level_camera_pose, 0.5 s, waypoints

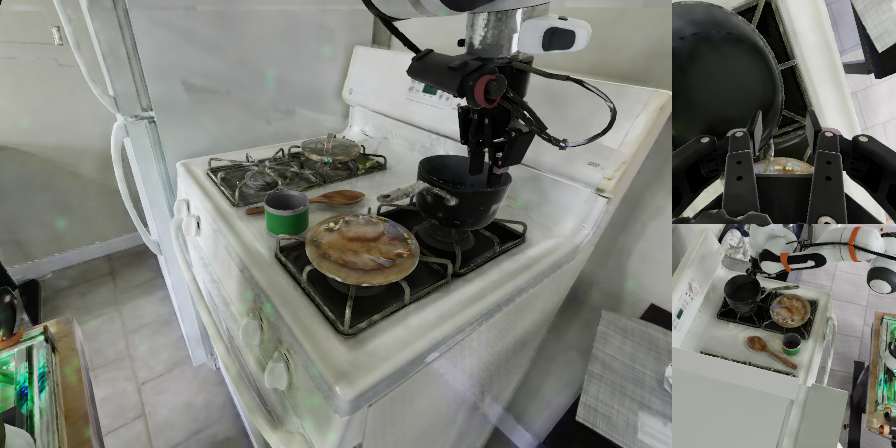R 237 197 471, 17 98 4, 23 0 -97, 42. Camera 354, 2 53 84, 100 -4 0
R559549368517598504523500403042

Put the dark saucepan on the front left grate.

R564549369516599503520500402043
